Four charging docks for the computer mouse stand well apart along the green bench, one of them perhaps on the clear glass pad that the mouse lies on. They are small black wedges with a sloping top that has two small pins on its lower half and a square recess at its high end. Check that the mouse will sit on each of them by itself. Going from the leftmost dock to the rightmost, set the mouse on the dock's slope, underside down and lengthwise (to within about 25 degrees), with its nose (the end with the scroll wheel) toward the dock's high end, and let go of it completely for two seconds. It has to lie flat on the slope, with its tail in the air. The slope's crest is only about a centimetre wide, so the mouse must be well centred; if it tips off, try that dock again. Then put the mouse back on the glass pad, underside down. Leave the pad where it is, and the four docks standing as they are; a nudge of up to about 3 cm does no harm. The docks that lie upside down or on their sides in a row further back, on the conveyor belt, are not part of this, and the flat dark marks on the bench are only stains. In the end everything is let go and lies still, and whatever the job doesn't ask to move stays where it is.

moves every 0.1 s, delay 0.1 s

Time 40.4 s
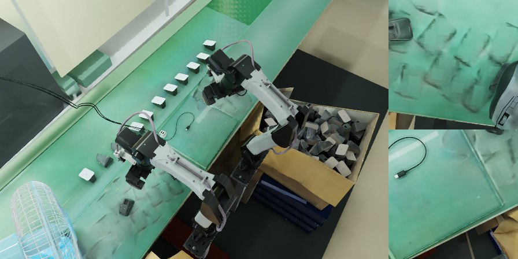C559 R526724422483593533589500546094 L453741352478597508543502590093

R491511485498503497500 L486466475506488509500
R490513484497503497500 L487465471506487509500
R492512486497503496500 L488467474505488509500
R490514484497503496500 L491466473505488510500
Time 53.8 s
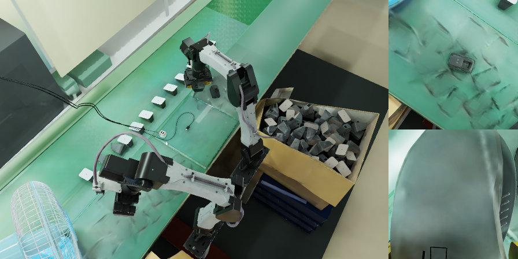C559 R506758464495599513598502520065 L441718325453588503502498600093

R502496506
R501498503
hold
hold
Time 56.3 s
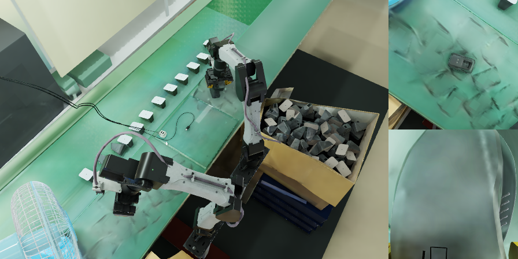C559 R530769472498600507598500519065 L441718325453588503502498600093

R497510491497500503500
R497510492497500503500
R497509491497500502500
R497508492497500502500
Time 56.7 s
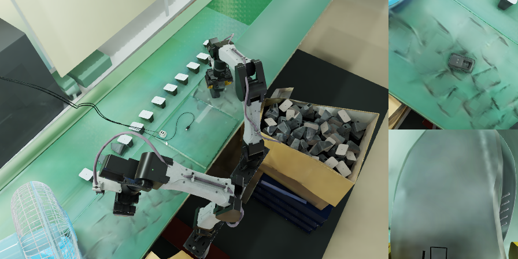C559 R530770472498600506598501519065 L441718325453588503502498600093

R497505493497500502500
R497502496
R498501498
R499501498
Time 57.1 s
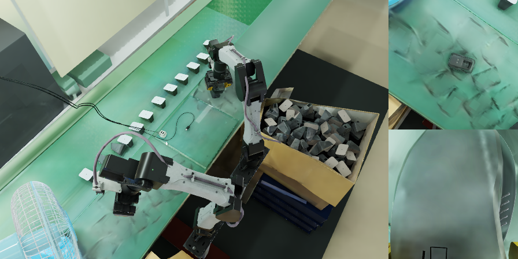C559 R530771471497600504598503519065 L441718325453588503502498600093

hold
hold
hold
hold
R500499501501500500530
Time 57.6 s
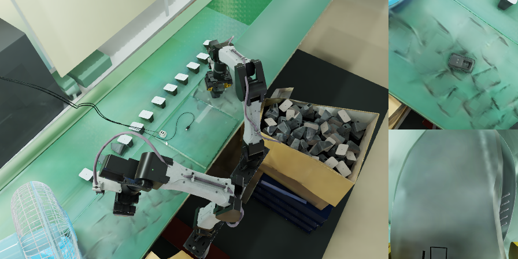C559 R530772470496600503598503519065 L441718325453588503502498600093

R500499501501500500530
R501499500500500500516
hold
hold
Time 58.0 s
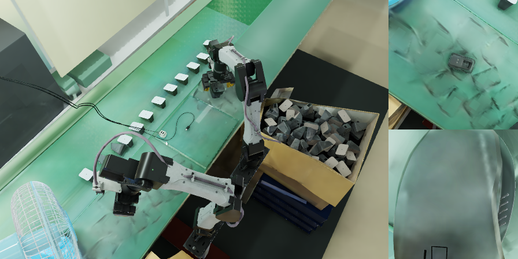C559 R529772471496600504598503519093 L441718325453588503502498600093

hold
R500500500
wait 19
R500500501501500500495
R500500501501500500495
R500500500501500500490
R500500500501500500490
R500500500501500500490
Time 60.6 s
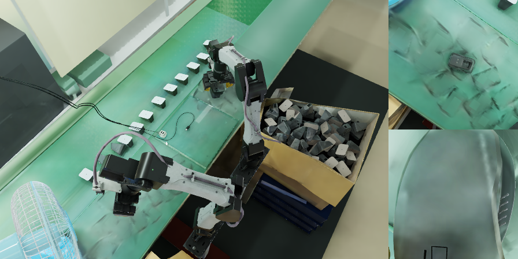C559 R529772471496600504598503519081 L441718325453588503502498600093

R500500500501500500490
R501500500500500500490
R501500499500500500490
R501500499500500500490
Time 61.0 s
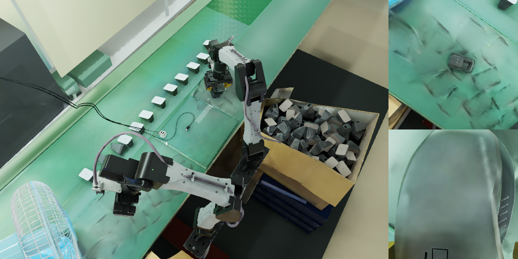C559 R529772471496600504598503519068 L441718325453588503502498600093

R500500498500500500490
R500500499500500500490
R501500499500500500495
R501500499500500500495
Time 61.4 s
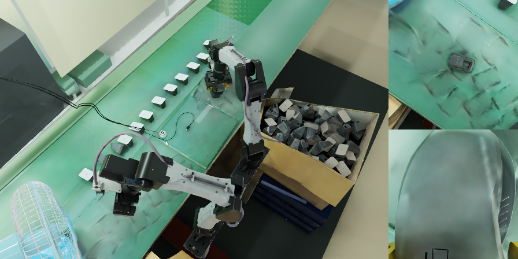C559 R529772471496600504598503519064 L441718325453588503502498600093

R500490501500500500495
R500480504500500500505
R509466510500505498500
R517455519502510497500
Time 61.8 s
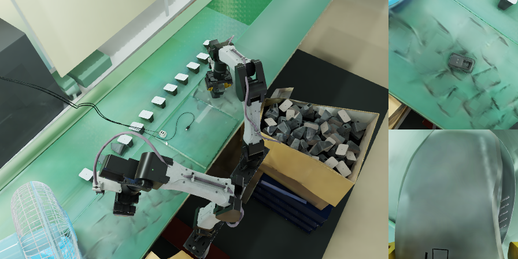C559 R530768469497600501598503519064 L441718325453588503502498600093

R528463524503515495500
R536479521502519492500
R531493515499517492500
R528498512499515492500
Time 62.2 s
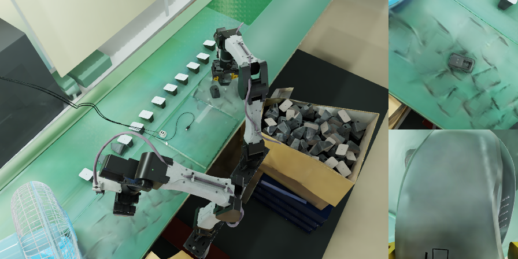C559 R538758473500600502600500506064 L441718325453588503502498600093

R525497512500514493500
R524496511500513493500
R523497511500512493500
R519498510500510494500
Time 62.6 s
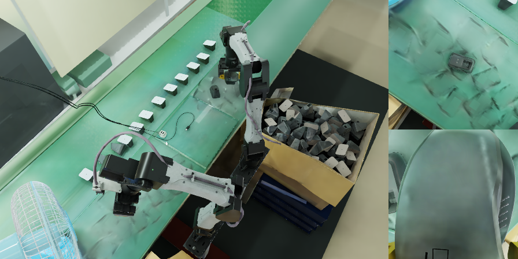C559 R546757474506600499599493492064 L441718325453588503502498600093

R516499509500508495500
R514499509500507495500
R514499509500506495500
R514499508500506495500
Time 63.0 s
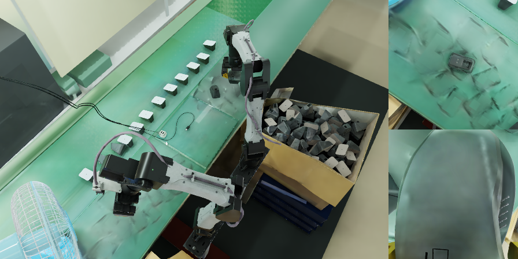C559 R550757474509600497599491486064 L441718325453588503502498600093

R514499508500506496500
R511499508501506496500
R508499508504527496500
R505499507507549495500
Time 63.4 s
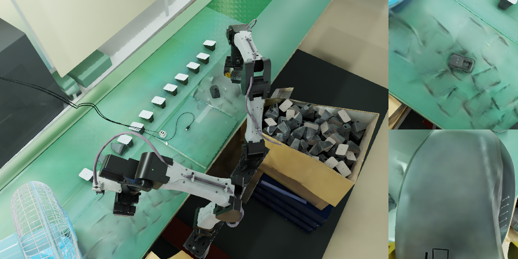C559 R552757474510599496597489480064 L441718325453588503502498600093

R505499507510568494500
R505499507511577494500
R505499507512581494500
R505499507512583494500
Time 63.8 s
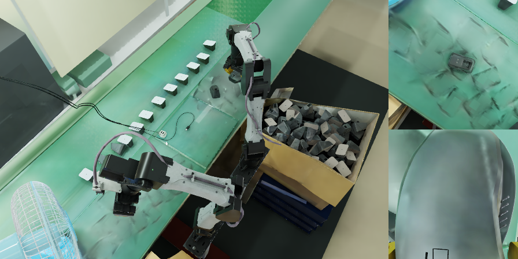C559 R551757473512599497562490422064 L441718325453588503502498600093

R505499506512584494500
R505499506512585494500
R505499506509562495500
R505499506506539496500
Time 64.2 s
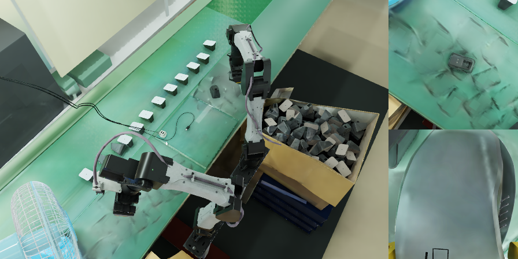C559 R549757472514599496491498400064 L441718325453588503502498600093

R505499506503521496500
R505499506502511497500
R505499506501506497500
R505499506501504497500
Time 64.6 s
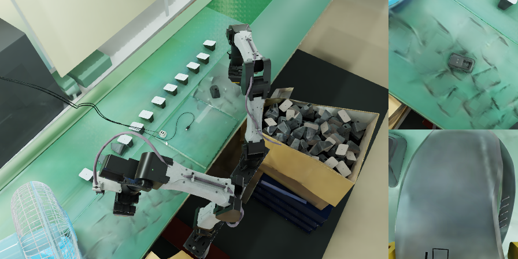C559 R549757473514599497475500403064 L441718325453588503502498600093

R505500505500502497500
R504501503
R503501501
R501500500
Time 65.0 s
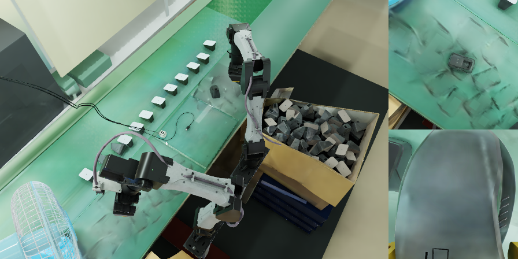C559 R550757474516599496473501404064 L441718325453588503502498600093

hold
hold
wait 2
R505502510503500502500
R511504521505500504500
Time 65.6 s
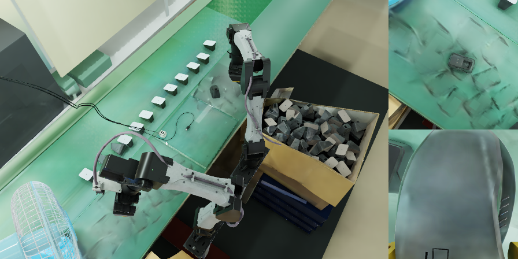C559 R550757474517599496473501404064 L441718325453588503502498600093

R517509531507500506500
R517513537509500507500
R511512529507499507500
R506512524506498508500
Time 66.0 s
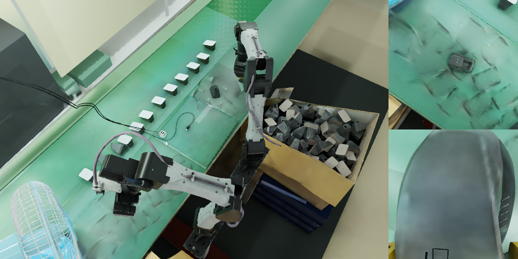C559 R558761484514599504469508405064 L441718325453588503502498600093

R503512522505497508500
R502512521505497507500
R500510514503498506500
R497510509503498505500
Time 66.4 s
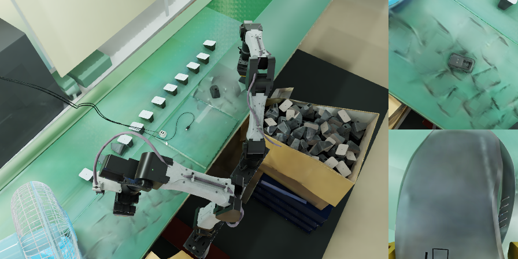C559 R561765489510599508469511406064 L441718325453588503502498600093

R495510507503498505500
R495513504501498504500
R495516498499498504500
R496515498498498504500
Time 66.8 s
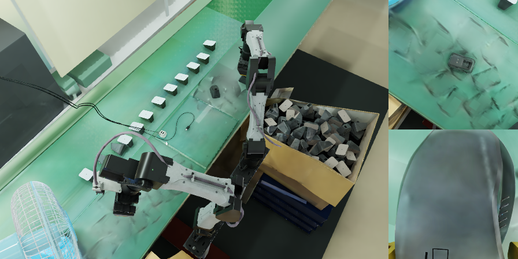C559 R561766492509599513469515406064 L441718325453588503502498600093

R495515496498498504500
R495515496498498503500
R495517496498499503500
R495515496498499503500
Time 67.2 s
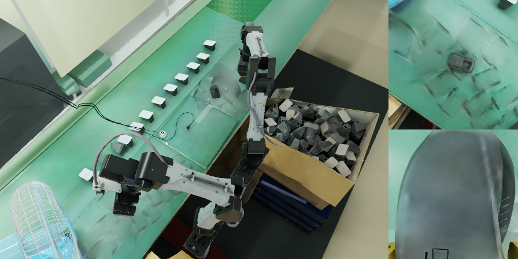C559 R562768492509599512469514406064 L441718325453588503502498600093

R495513496498499503500
R495511496498498503500
R495510496498498503500
R495510496498499503500
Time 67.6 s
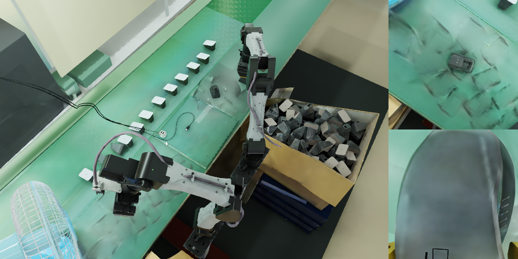C559 R562769492509599512469514406064 L441718325453588503502498600093

R495510496498499503500
R495510497498499503500
R495507497499499503500
R496504499
R498502499
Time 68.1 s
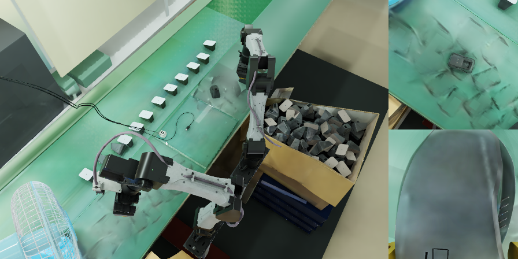C559 R561771491507599511469512406064 L441718325453588503502498600093

hold
hold
hold
hold
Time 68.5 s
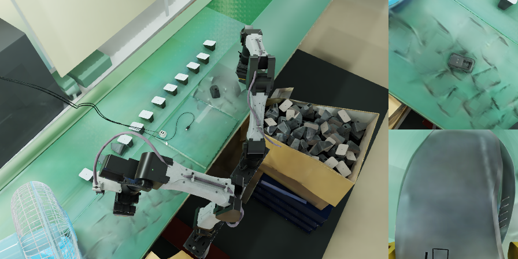C559 R560772491505599511470512405064 L441718325453588503502498600093

R501499500500500500531
R500499500500500500531
R501499500500500500517
hold
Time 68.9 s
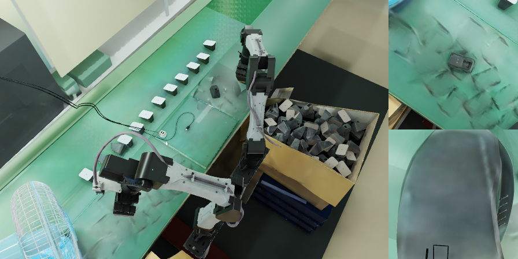C559 R560772491505599511470512405093 L441718325453588503502498600093

hold
hold
R499500500
R498501501
R497501501
R497502501
R497502501
R498502501
R498502501
R498502501
R498502501
R499502501
R500502501
R500502501
R500502500
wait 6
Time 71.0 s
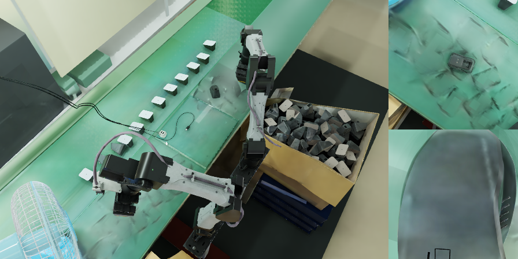C559 R561772491505599511469512406093 L441718325453588503502498600093

hold
R500500500500500499495
R500500500500500499495
R500500500500500499490
R500500500500500499490
R500500500500500499490
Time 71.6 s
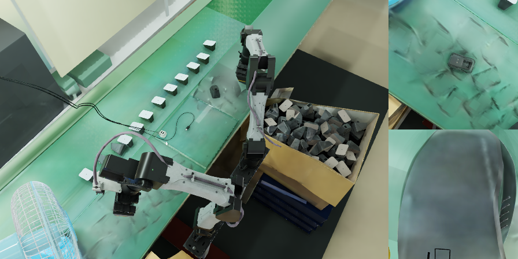C559 R561772491505599511469512406081 L441718325453588503502498600093

R500500500500500499490
R500500500500500499490
R500500500500500499490
R500500500500500499490
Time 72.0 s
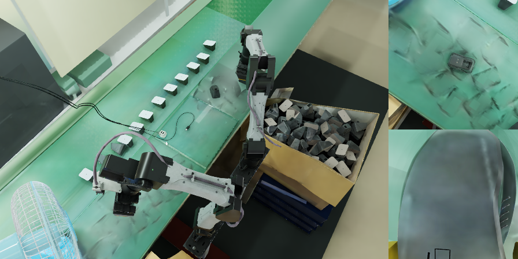C559 R561772491506599511469512406067 L441718325453588503502498600093

R500500500500499499490
R500500500500499499490
R500500500500499500495
R500500500500500500495
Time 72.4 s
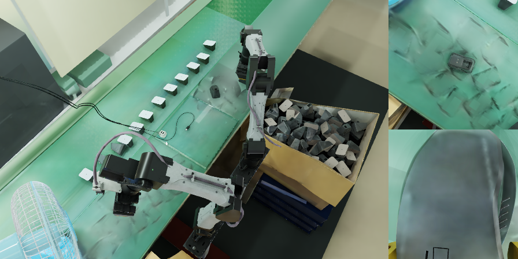C559 R561772491506599511469512406063 L441718325453588503502498600093

R498492501500500500495
R495484503500500500505
R487472498500495499500
R479461493502490498500
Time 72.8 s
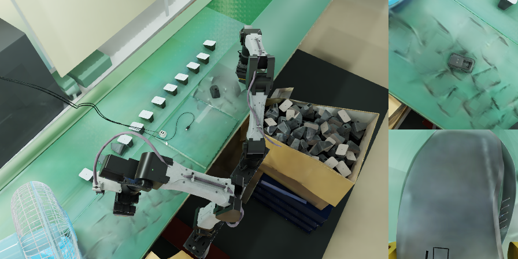C559 R559771491507599508470509405063 L441718325453588503502498600093

R475463483503485498500
R475464476504481497500
R483465477505484498500
R485469474505483497500
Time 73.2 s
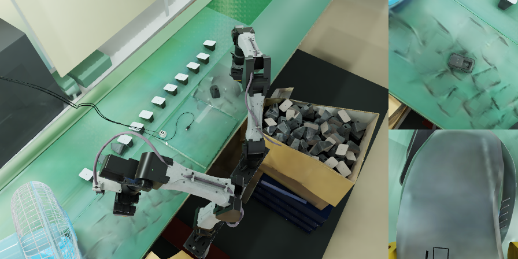C559 R551766484508600506486507401063 L441718325453588503502498600093

R485475469503482496500
R487479474503484497500
R485479474504483497500
R484481471505481497500
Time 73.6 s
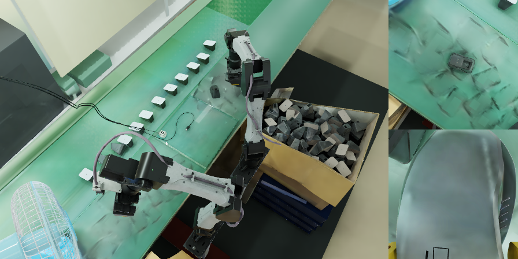C559 R546764475510599506503506400063 L441718325453588503502498600093

R487482474504484497500
R485481473505483497500
R485483471505482497500
R488484474504485497500
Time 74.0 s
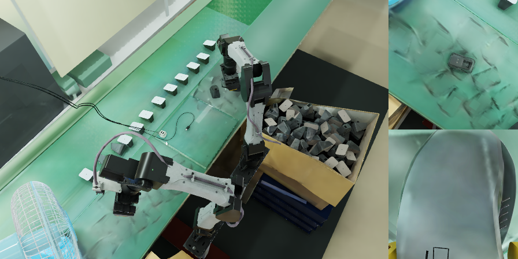C559 R540763465513599508522505403063 L441718325453588503502498600093

R486484474505483498500
R486485471505482497500
R488486474504485498500
R486485474505484498500
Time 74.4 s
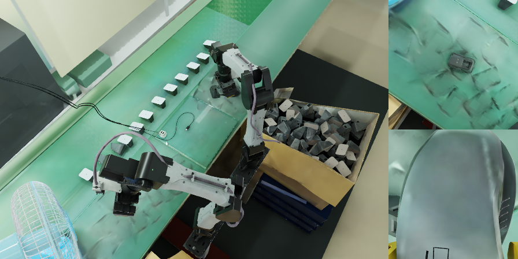C559 R535763456514599510537504407063 L441718325453588503502498600093

R486487471505483497500
R488488475504485497500
R486487475505484498500
R486488472505483497500
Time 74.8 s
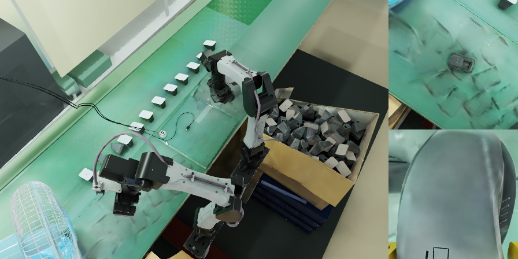C559 R530762447515598513553504415063 L441718325453588503502498600093

R489489477505486498500
R489488477506486499500
R489489474506485498500
R484489468506482498500
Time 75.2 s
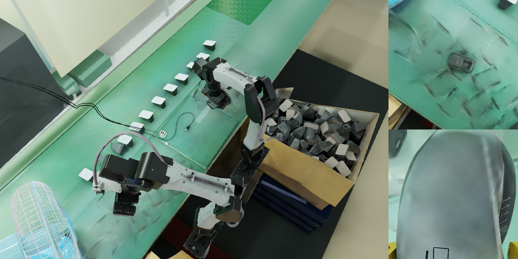C559 R524761437516597518569503427063 L441718325453588503502498600093

R483489469506482499500
R485491470505483498500
R486492471505484498500
R487495471506484498500
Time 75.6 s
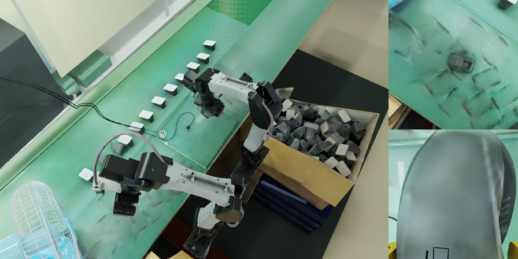C559 R518761428514596524581503442063 L441718325453588503502498600093

R488496472506485499500
R488499472506486499500
R487501474506487500500
R486508475506487501500
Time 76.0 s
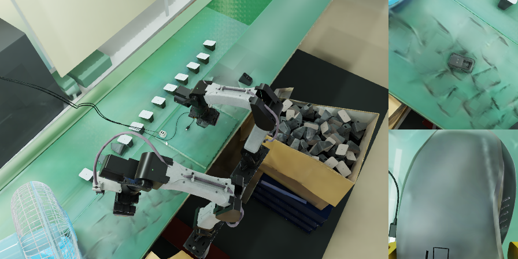C559 R512763416512595530593500462063 L441718325453588503502498600093

R486514475506487501500
R493509484505492501500
R497513490504495501500
R498517495504498501500
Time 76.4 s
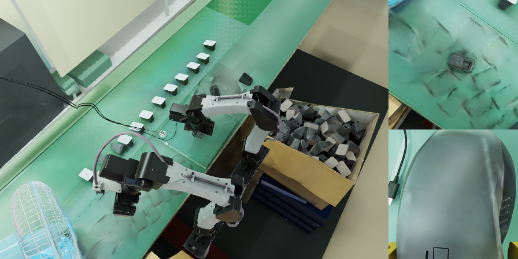C559 R507769410507594535597502475063 L441718325453588503502498600093

R499520494503497500500
R501514496
R502511500
R501510502
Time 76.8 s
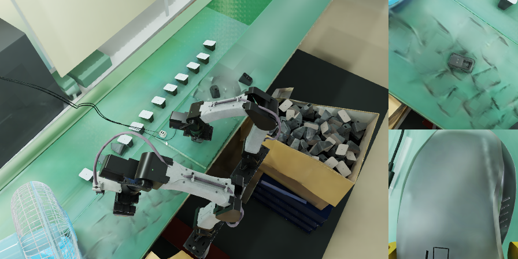C559 R506775407506593536598502478063 L441718325453588503502498600093

R502510501
R503509501
R502505501
R502504502
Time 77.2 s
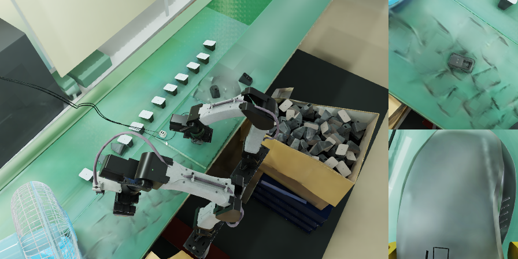C559 R506779407506593536598502478063 L441718325453588503502498600093

R502505502
R502506502
R502506501
R502503501
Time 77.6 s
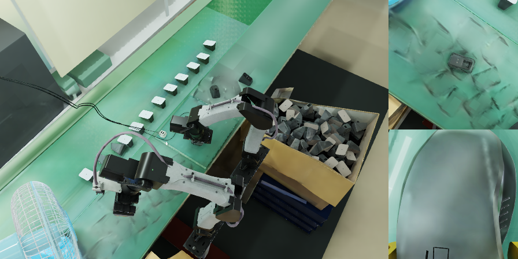C559 R506782407506593536598502478063 L441718325453588503502498600093

R502500502
R502498502
R502498502
R502498502
R502498502
R502498502
R502498502
R502498502
R501498502
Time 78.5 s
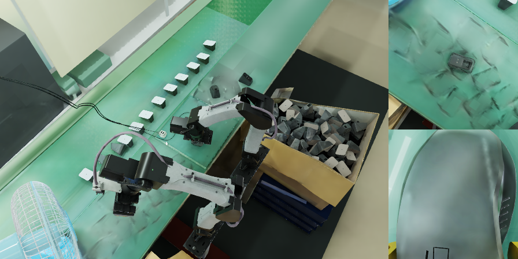C559 R507782407506593537598502478063 L441718325453588503502498600093

R501498501
hold
hold
R499498500
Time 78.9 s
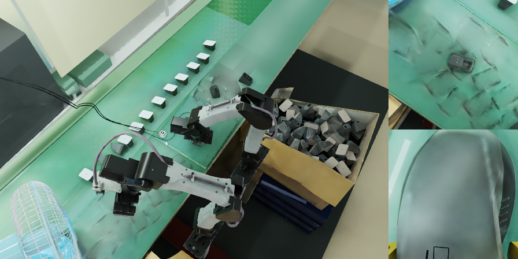C559 R507782408507592538597502478063 L441718325453588503502498600093

R498498500499500501532
R498499499499500501531
R498500499499500500517
hold
